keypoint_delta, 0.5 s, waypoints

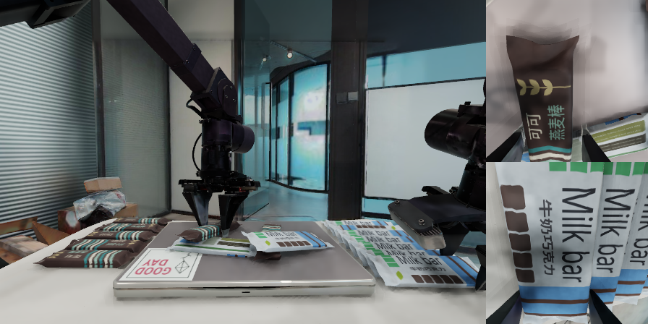R 304 159 296, 3 96 27, 4 -27 96, 49. L -53 138 396, -1 99 -13, 85 -6 -53, 46. Camera 181, 0 5 100, 100 0 0

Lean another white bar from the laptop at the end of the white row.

R500501498502490536499510464 L500500499496501504504500499
